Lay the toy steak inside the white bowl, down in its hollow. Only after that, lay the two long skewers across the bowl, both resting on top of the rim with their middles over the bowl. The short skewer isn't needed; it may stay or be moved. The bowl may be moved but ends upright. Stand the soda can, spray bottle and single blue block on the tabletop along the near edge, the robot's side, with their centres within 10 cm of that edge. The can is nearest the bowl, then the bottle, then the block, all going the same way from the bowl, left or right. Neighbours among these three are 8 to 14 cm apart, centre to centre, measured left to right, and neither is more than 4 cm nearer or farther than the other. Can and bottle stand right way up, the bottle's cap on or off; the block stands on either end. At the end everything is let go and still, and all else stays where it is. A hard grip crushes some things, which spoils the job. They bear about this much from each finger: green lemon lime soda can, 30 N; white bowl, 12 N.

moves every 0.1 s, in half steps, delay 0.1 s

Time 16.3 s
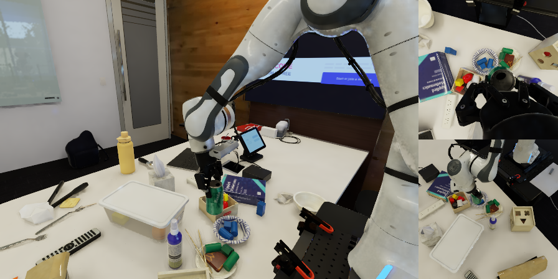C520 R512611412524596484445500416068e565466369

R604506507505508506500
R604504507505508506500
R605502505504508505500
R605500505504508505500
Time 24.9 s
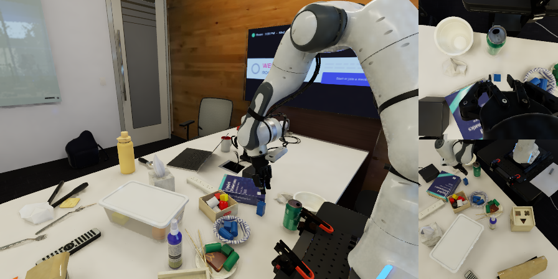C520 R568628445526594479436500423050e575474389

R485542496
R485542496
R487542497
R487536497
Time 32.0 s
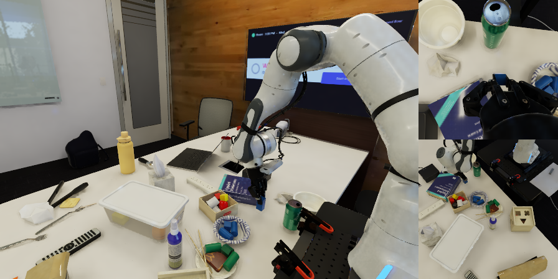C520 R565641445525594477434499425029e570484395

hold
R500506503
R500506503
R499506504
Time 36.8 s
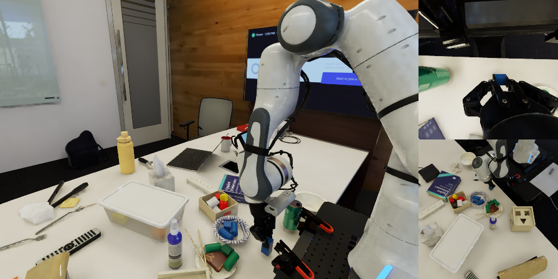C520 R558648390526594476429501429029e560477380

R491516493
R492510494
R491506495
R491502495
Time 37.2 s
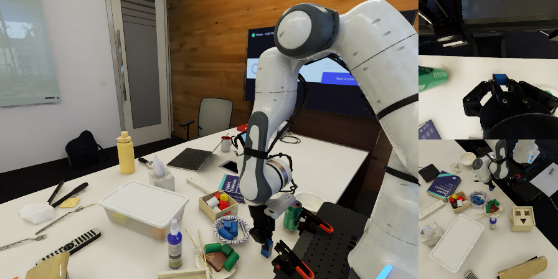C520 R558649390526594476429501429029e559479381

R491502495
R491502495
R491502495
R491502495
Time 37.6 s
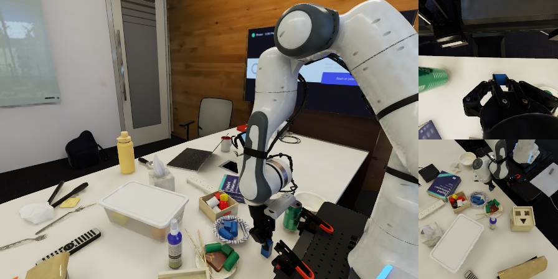C520 R558649390525594476428501430029e559479381

R492502497
R492502497
R492502497
R492502497
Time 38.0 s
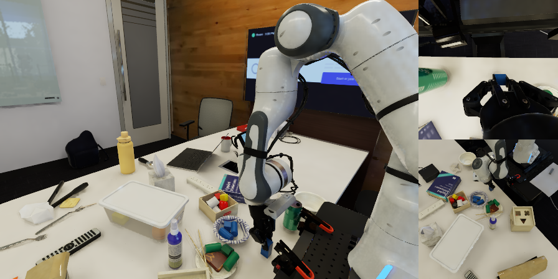C520 R558649390525594475428501431029e559479381

R492502497500500503524
R492502497500500503524
R492502497500500503524
R496502495499500502516
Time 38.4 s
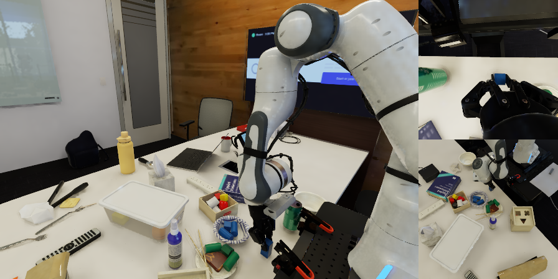C520 R557650389524594476428501431046e559479381

R500502497499500502507
hold
hold
hold
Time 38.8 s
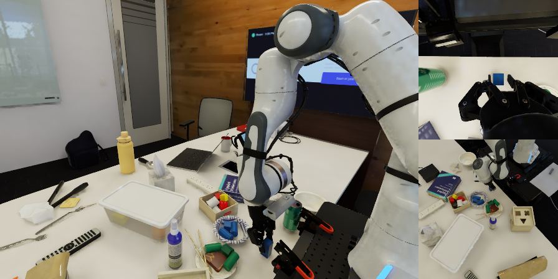C520 R557650389524594476427500431052e559479381

hold
hold
hold
hold
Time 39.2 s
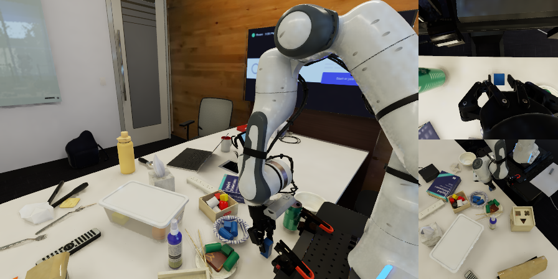C520 R557650389524594475428500431052e559479382

R500476500
R500456500
R500428500
R502402497
R492388491
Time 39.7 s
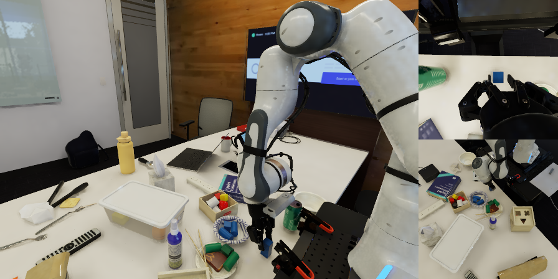C520 R555646390523594476428499431052e562476379

R481382488
R467388484501496498500
R455396480503494500500
R449408478506492499500
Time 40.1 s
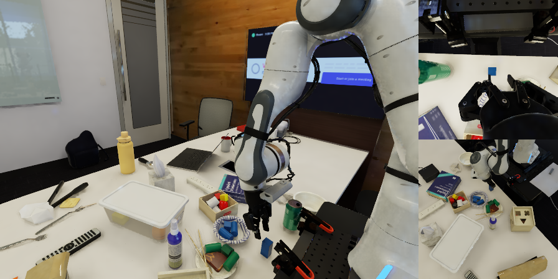C520 R549633390521595475429497429052e567466372

R447414477506490499500
R444422477506490499500
R443424479507488501500
R438426482506488502500
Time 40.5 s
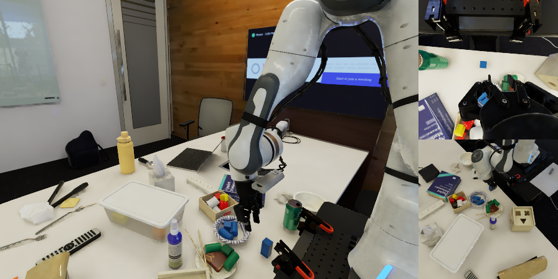C520 R539624388519596479433497425052e571461365

R434428484508486503500
R431430484509486502500
R431432484509486502500
R429436483509486502500
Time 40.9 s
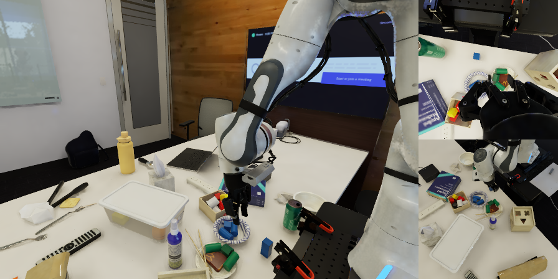C520 R527616386516597483439496420052e573458360

R428438485509486502500
R430442486509484502500
R429444488509484502500
R427450486509486502500
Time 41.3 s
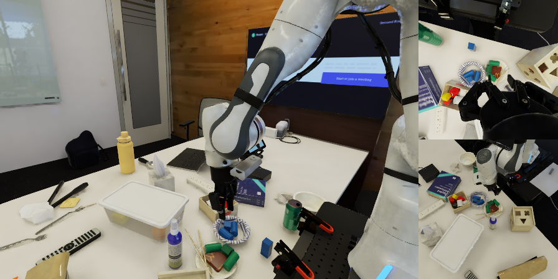C520 R515609384513598487447496415052e574456356

R424452487509486502500
R423456488509488502500
R421460487508488499500
R420468489508490499500
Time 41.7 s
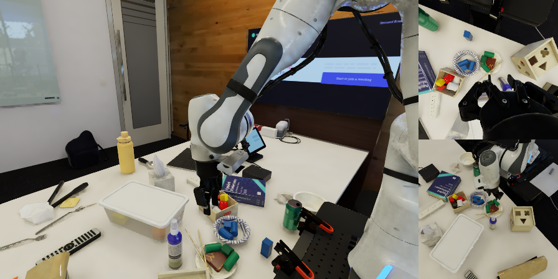C520 R502603382509599491453496412052e573456354

R417474489508490499500
R416484491507492498500
R418492492506494495500
R440498496505498494500
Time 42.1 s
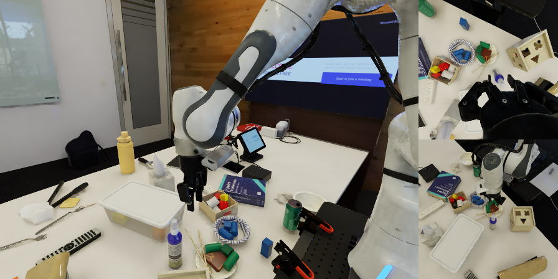C520 R490599380506600493458497409052e570458354

R448508498506500492500
R456514498505500491500
R460516499505500491500
R463516499503502492500
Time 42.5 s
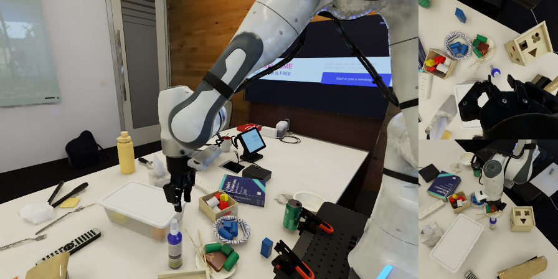C520 R482601379507600494460497409052e565461355

R474510500505502494500
R484512501505502494500
R492514501506502492500
R494514501506502492500
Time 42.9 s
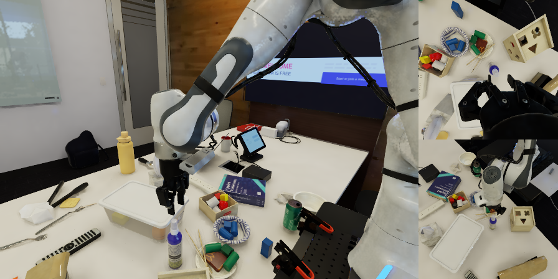C520 R478603378506600493459496409052e562463356

R494516501506502492500
R495518504505502494500
R495516504505502494500
R496512505505502494500
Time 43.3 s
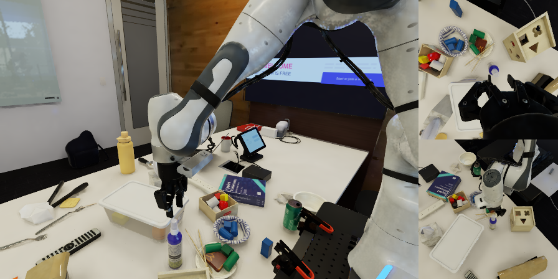C520 R477605378507599493459497409052e560465356

R498506503506502495500
R499502504506502495500
R500498503506502495500
R502498504506502495500
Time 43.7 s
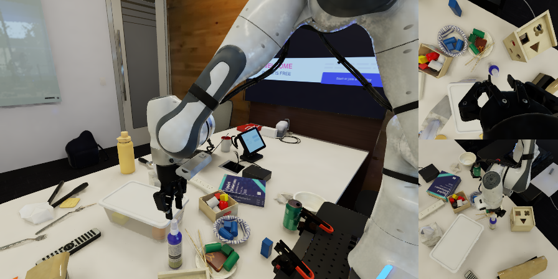C520 R477606378508599493459497409052e559466357

R502498504506502495500
R503500502505500496500
R503500502
R505500504
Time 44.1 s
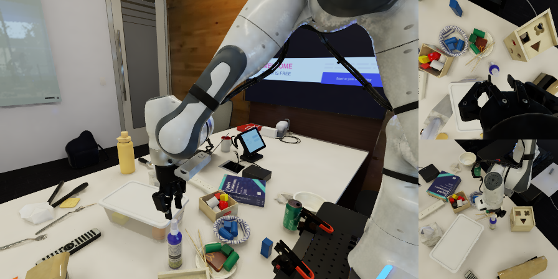C520 R477606378509600495459499409052e559466356

R504500505
R502500504
hold
hold
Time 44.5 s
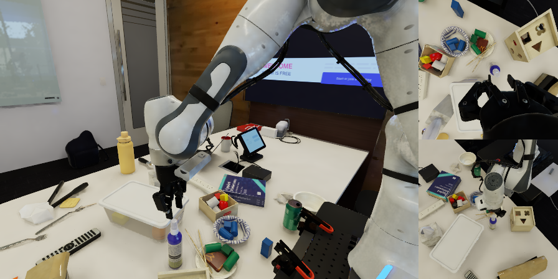C520 R477606379509599496459500409052e558466356

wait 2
R497522500
R493544502
R490566503
R488580503
R486580505
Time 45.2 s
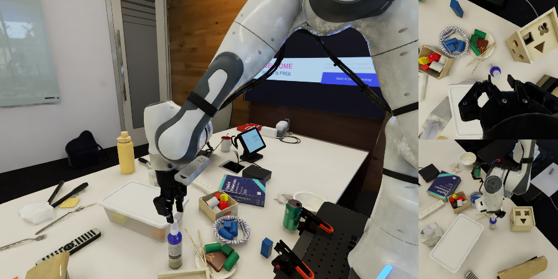C520 R477612378511599495459500409052e555469357

R488574503
R488556503
R488540503
R488522503
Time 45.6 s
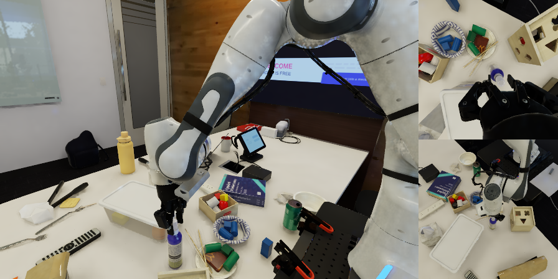C520 R477622378512599495459500409052e551474359

R489510504
R489502504
R490500503
R493500502500502503460
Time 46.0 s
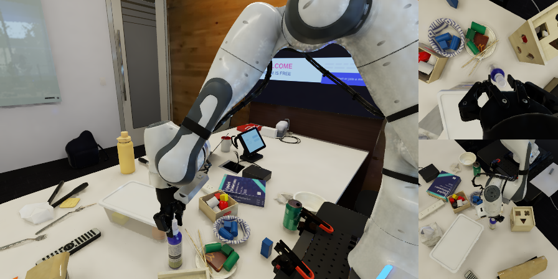C520 R476623379510599495459500409052e549475359

R497502500502502501460
R500502500500502500460
R500502500500500500461
R501502498500500500471
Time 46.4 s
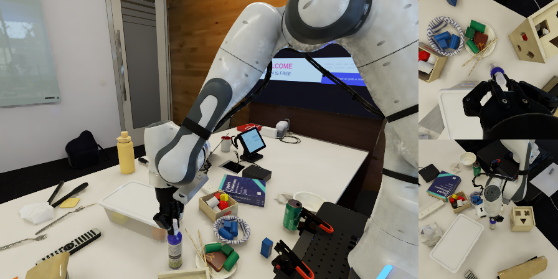C520 R476623379510599496459500409024e550475359

R501500498500500500476
R501500498500500500476
R501500498500500500476
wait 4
R501486498
R501472498
R503452500
R502432501
R503434500
R508442499
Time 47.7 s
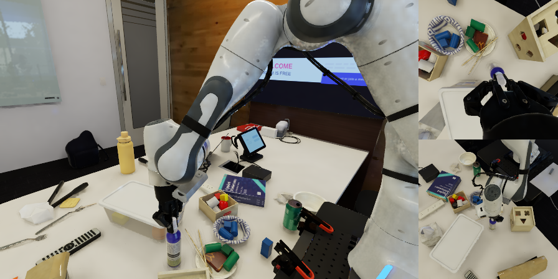C520 R474620379508600496459500409024e550474359

R514456495
R518468493
R518474493
R518476493
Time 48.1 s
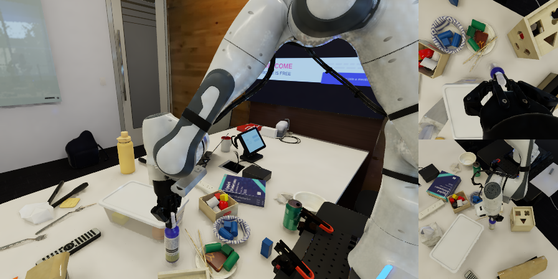C520 R474618380509600496459500409024e552472358

R515476494
R509480495
R505488496
R502496497
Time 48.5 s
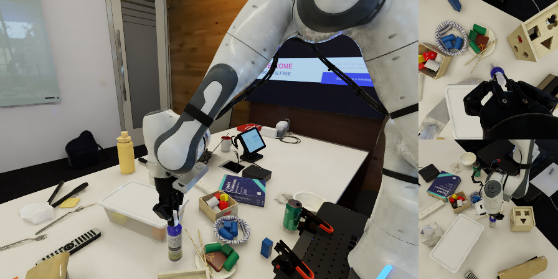C520 R476614379510599496459501409024e553471358

R500502497
R497506498
R496506499
R496504499
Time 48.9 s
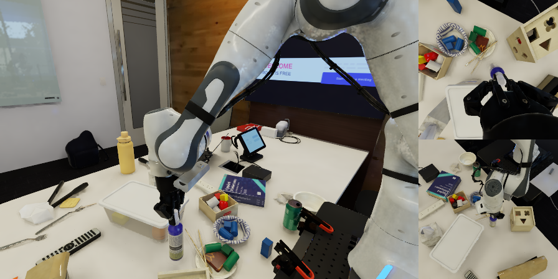C520 R476614379510599496459501409024e554470357

R494504501
R496504502
R496504502
R496504502
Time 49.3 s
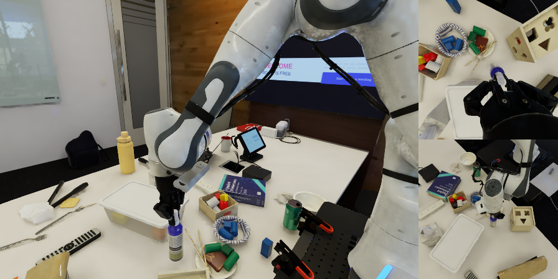C520 R476614379510599496458500409024e554470358

R496504502
R496504502
R494504501
R494504501
R494504501
R493504502
R495502504
R495502504
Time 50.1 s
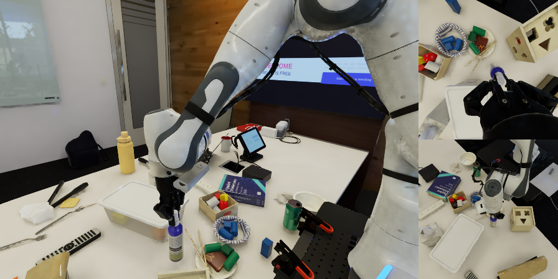C520 R476615379510599495458500409024e554470358

hold
hold
hold
hold
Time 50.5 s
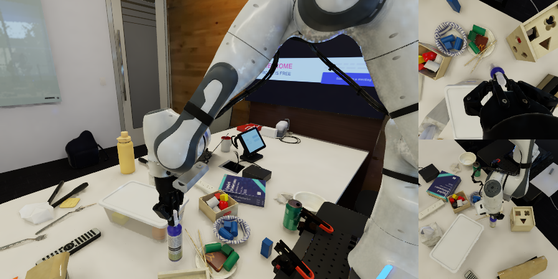C520 R476615379510599496459500409024e554470358

hold
R512480504
R522462507
R545448514
R568434520
R591432523500504497490
R607434522500506497490
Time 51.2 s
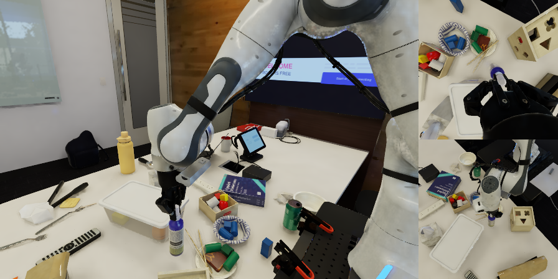C520 R479610383508600496458499409024e558467358

R615442521500508497490
R619448519500508497490
R619454519500508497490
R618458518501508498490
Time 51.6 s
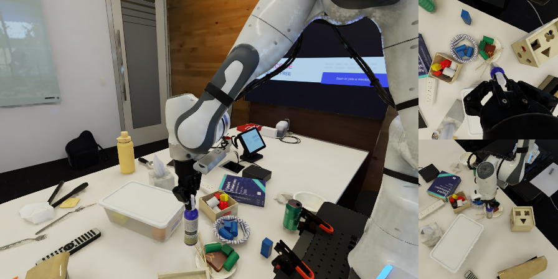C520 R492605388509599494455499411024e567461358

R616462520501510498490
R614468520502510501490
R612474519502510501490
R612478519503510502490
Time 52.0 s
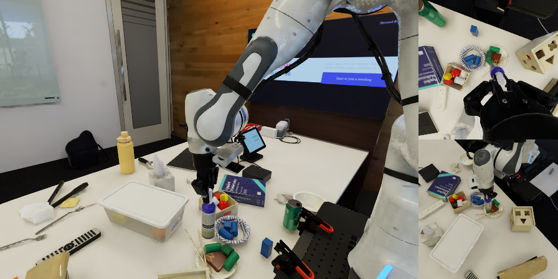C520 R506602392510599494450500413024e575456356

R611482517503510502490
R609484519503512502490
R606482519500512503490
R605480521500510503490
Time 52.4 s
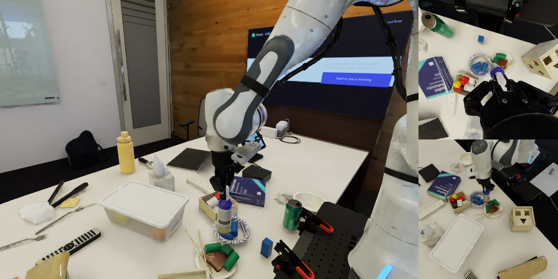C520 R520602397510599494446500416024e581453355

R604480523500510503490
R602480521503510502490
R602484518503510502490
R602486516503510502490
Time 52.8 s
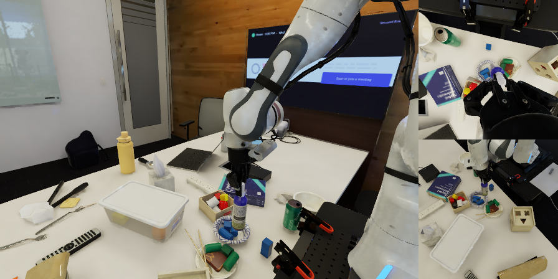C520 R534601402510599492441499419024e588451354

R603490514503508502490
R604494513503508502490
R604500513503506502490
R604504510504506501490
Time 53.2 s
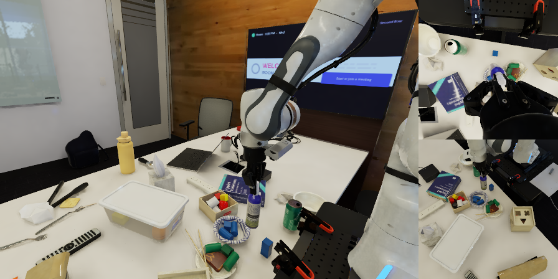C520 R548602405509599491436499423024e593450354

R601510507504504501490
R599516503504504501490
R594524502
R591530500
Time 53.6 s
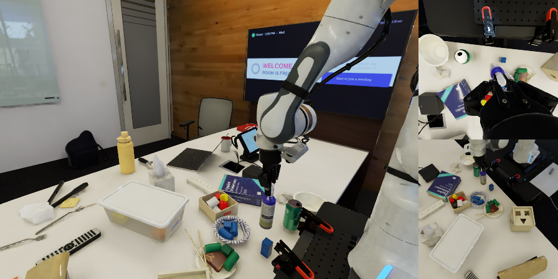C520 R561606408508599492434499425024e596449355

R578540500
R564548499
R550548498
R532548497
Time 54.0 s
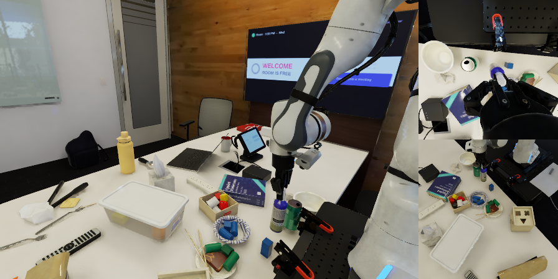C520 R571612408507599493434500425024e595450359

R520544498
R512538497
R507532498
R504528498
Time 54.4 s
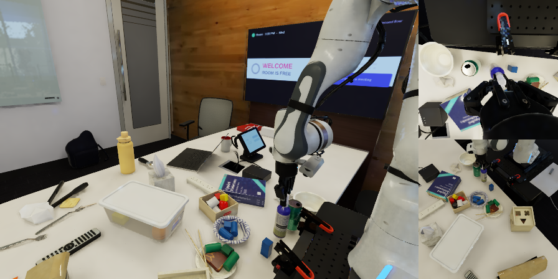C520 R574617408508599493434500425024e591453364

R502524501
R499522502
R499522502
R499518502
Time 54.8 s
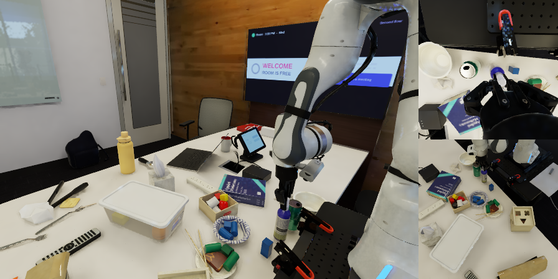C520 R574621408508599493434500425024e588455367

R499512502
R499508502
hold
hold
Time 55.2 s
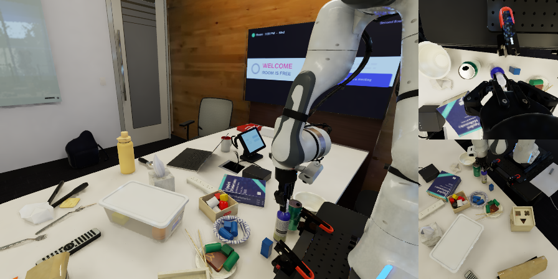C520 R574622408508599493434500425024e587456369

hold
hold
hold
hold
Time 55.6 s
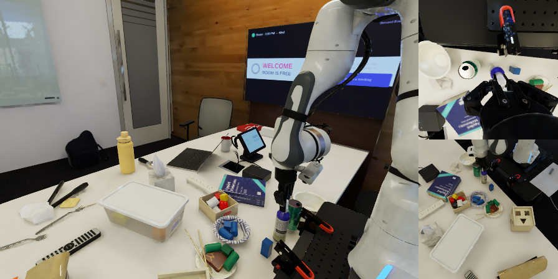C520 R574622408508599493434500425024e587456369

hold
R501500498500500500533
R501500498500500500533
R501500498500500500533
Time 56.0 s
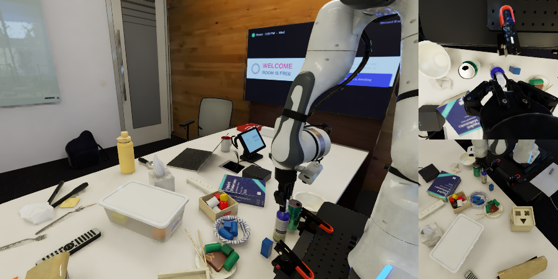C520 R574622408508599493434500425032e587456369

R501500498500500500524
R501500498500500500515
R501500498500500500505
hold
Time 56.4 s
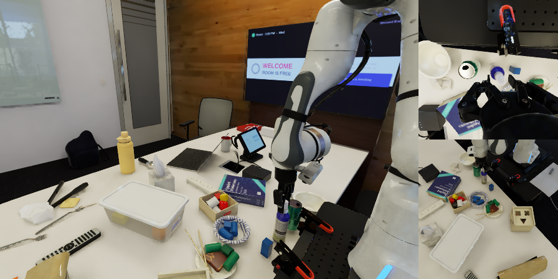C520 R574622408508599493434500425057e587456369

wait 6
R501478498
R501454498
R498426499
R496400495
R470398487
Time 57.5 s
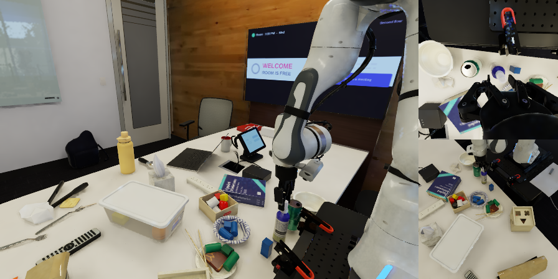C520 R574617410508599494435501424057e590453365

R446406481499504502500
R424432477500510500500
R412454477500516500500
R405476479501520498500
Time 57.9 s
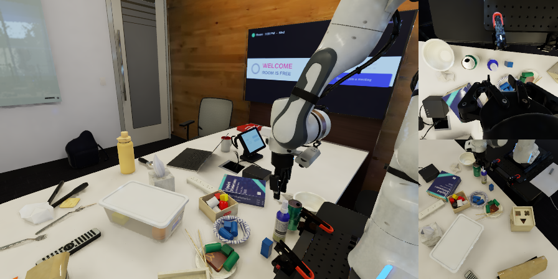C520 R566607408506600494433500426057e597449356

R401490484501524498500
R400502488501528498500
R402514490500530497500
R402528492500530497500
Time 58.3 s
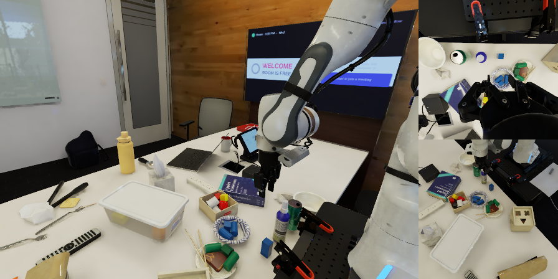C520 R552605406504600496425500434057e593450354

R401536494500532497500
R401546497501532498500
R400552498503534500500
R402556500504534498500
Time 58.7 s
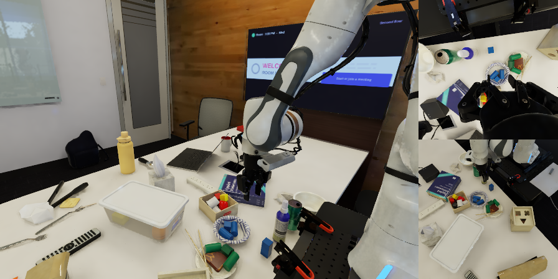C520 R539609404502600496416499445057e585453358

R402558500504534498500
R400558498504534498500
R400558498503532500500
R400560498503532500500
